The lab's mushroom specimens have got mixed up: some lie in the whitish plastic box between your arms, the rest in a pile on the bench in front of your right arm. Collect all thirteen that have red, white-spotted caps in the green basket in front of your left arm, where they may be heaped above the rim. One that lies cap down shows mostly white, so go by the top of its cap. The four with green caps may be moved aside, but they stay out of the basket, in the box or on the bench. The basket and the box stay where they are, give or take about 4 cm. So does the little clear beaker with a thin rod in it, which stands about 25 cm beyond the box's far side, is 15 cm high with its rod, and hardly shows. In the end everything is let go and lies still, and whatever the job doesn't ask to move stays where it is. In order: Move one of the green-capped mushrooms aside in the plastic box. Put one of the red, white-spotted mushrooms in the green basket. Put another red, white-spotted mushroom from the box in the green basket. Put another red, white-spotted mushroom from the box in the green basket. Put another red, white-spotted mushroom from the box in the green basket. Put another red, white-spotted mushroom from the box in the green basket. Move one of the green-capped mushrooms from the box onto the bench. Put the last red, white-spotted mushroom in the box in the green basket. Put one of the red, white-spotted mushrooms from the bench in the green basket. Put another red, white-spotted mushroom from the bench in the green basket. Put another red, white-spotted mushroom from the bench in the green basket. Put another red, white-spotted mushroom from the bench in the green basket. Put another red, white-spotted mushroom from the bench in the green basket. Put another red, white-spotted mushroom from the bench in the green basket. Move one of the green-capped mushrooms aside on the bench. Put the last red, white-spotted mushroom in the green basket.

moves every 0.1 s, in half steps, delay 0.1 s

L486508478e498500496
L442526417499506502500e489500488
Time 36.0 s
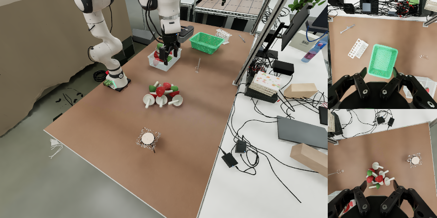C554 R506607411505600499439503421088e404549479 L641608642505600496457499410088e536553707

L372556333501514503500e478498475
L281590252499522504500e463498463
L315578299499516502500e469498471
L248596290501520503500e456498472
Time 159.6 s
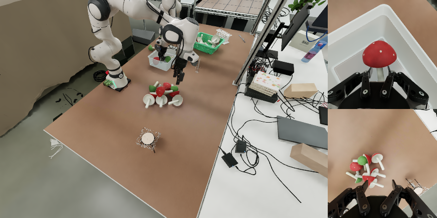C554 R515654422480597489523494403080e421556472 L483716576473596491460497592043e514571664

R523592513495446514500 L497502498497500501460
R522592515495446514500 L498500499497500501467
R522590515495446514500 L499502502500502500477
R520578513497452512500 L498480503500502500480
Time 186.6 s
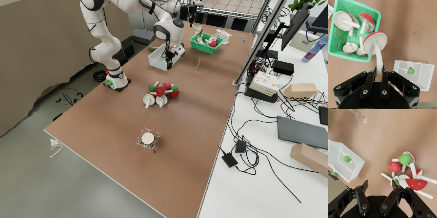C554 R501661475483596523509525404080e405549487 L571650636501599486458488410020e504553741

R500548403481472492500 L550518580506510502490
R499548405482472490500 L548520579505508503490
R499548405482472490500 L548520579507508504490
R498548404481472492500 L546522578507510504490
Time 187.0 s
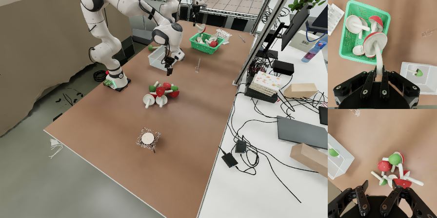C554 R499666462484598513521517404080e406549485 L581652647502599490458492410020e503553741

R498548404481472492500 L548524576507510504490
R499546405483472493500 L550526573507510504490
R501546406484472492500 L551526571507510504490
R503542420486474493500 L552526569507510504490
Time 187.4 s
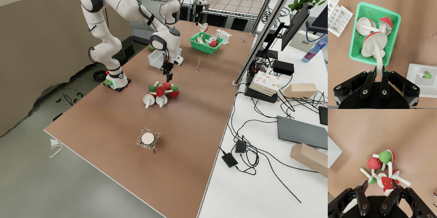C554 R497672448485599504533509406080e407550482 L591655658502600494458495410020e504553740

R503536435487478494500 L551522564507508504490
R508528457491484496500 L537516545504508505490
R510518475493488496500 L533514537504508505490
R513512485495490497500 L527512531504510505490
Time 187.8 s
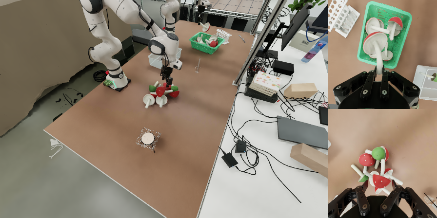C554 R496675441487599500539505408080e408550481 L598657666502600497458498409020e505552738

R512510489495492497500 L526512530504510505490
R512510489495494497500 L524510526502510504490
R511510491495494497500 L517508521502510504490
R511510491495494497500 L515508517499508504490
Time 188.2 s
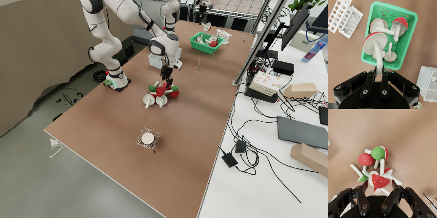C554 R497675440487599499540504408080e408550480 L602658670502600500458500409020e507551736

R509510494497494498500 L512508515499508504490
R507508497 L512508515499508504490
R504506501 L512508515499510504490
R502502501 L512508515501510503490
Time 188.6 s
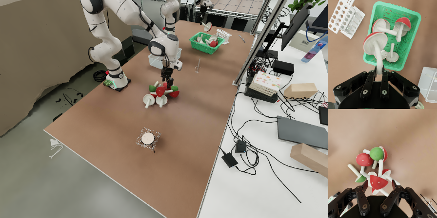C554 R498676439488599497542502409080e409550480 L604659672501600500458501409020e508551735

L508506513499510504490
L504506508499508504490
L502504504498508503490
L499504502498508503490
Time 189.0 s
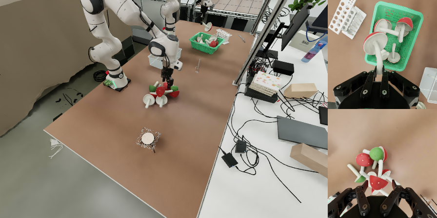C554 R498677439488599497542502409080e409550480 L605659674501600501458501409020e509551735

L498504503498508503490
L496504502498508503490
L497504501498508503490
L496502499498506503490
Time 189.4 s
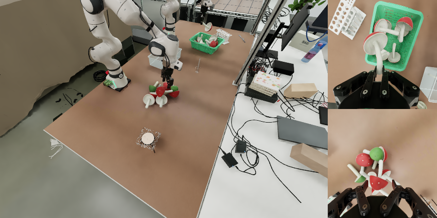C554 R498677439488599497542502409080e409550480 L605659674501600501455501411020e509551735

L495502497
L495500494
L493500493
L493500493
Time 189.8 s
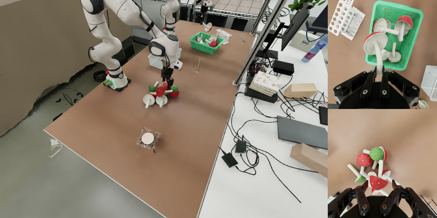C554 R498677439488599497542502409080e409550480 L605660674500600501454501411020e509551735

L495500497
hold
hold
hold
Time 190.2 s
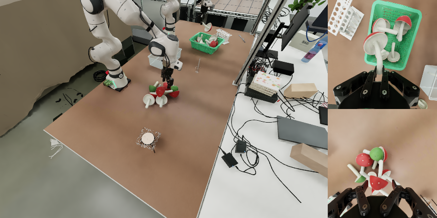C554 R498676439488599497542502409080e409550480 L605660674499600500454500411020e510551735

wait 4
R511508505500500500476 L501514506500508500490
R523516513500500500476 L502530511500518500490
R541532521500500500479 L503552521500532500490
R560548526500500500489 L505572528501542498490
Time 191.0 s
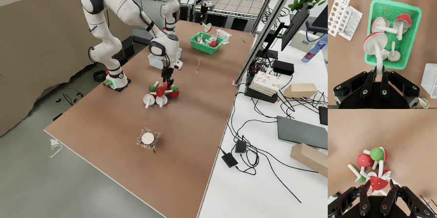C554 R499677441488599497543502410058e410551479 L605662675498600500448499415020e511551734

R559568523 L509588526501538496490
R552582516 L509596526499530494490
R537586506 L508598517500520493490
R524580500 L507598512500512493490
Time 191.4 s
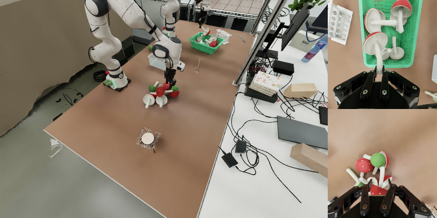C554 R504685444489599497544502410056e416553477 L605674679497600500435498424020e515550732

R518574495 L507588504502506494490
R513568495 L506578502502504494490
R510564492 L506566499500504493490
R507560490 L505560496499502494490
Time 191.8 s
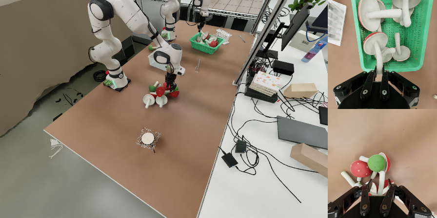C554 R505694445488599497545503411056e421556473 L605685680498600501433499426020e521550727

R506546492500504500460 L502542497499502494523
R506534492500504500460 L502528497498502496523
R507522493498504499460 L501516496496502495523
R507514493497504501460 L502510494496500495514
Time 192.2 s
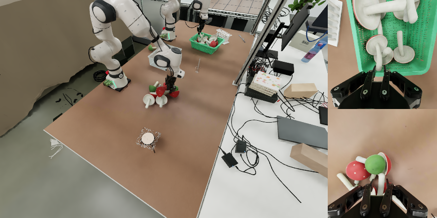C554 R505699444488599498544504410034e423558471 L606689680498600502433500426038e524550723

R507512493497504501466 L502484494496500495500
R507512493497504501476 L501462496496500495500
R506492495497502501481 L502430494
R507472497498502499481 L501402491
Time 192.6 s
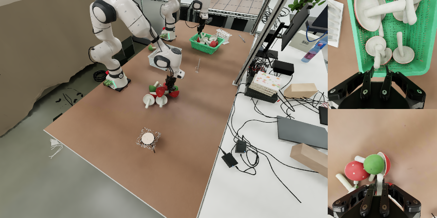C554 R505699444488599497543503410019e423558471 L606687680499600501433500426043e522550725

R507446500500500500481 L514394476489496505538
R503422499 L527394460479492513538
R497398508 L540408445473490518535
R493382517 L549422439471490521525
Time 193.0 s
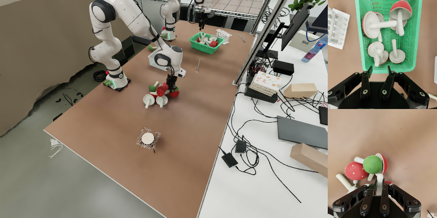C554 R507693442489599496543501410019e421556473 L610672674495599491435490424064e519550729

R491386530 L544444450479494520516
R489402538505498503490 L536466464487496515507
R487422540506496502490 L527482475494498513500
R489440538506496502490 L518490481496498509500
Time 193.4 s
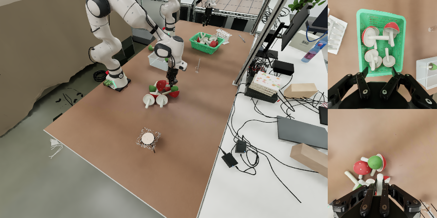C554 R507678443489599494542499409019e415553478 L615664667488597479439477424080e522550727

R489454534508496503490 L513492487497498508500
R489462531508496503490 L509494494
R488466528508496503490 L506496499
R489468527508496503490
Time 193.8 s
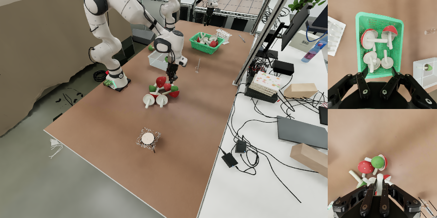C554 R507674446490599494541499409019e412551480 L617663666487596477440474424080e524550725

R491468528507496504490
R491466528507496504490
R493466529508496503490
R492472526508496503490
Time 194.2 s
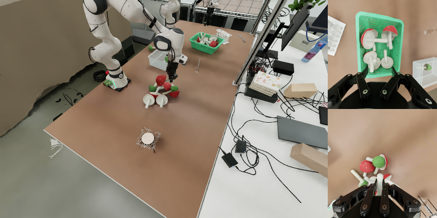C554 R507671447489599494542499409019e411551481 L617663666486596478441474424080e525550724

R491478523508496503490
R490484522508496503490
R491486520508496503490
R491486520508496503490
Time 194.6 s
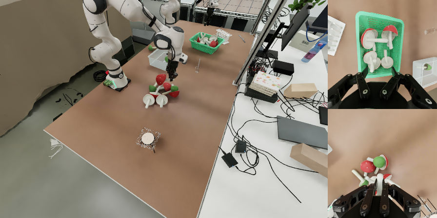C554 R507670448489599495542500409019e410551482 L617663666485596478441474424080e525550724

R492486516506496502490
R496490509
R498494503
hold
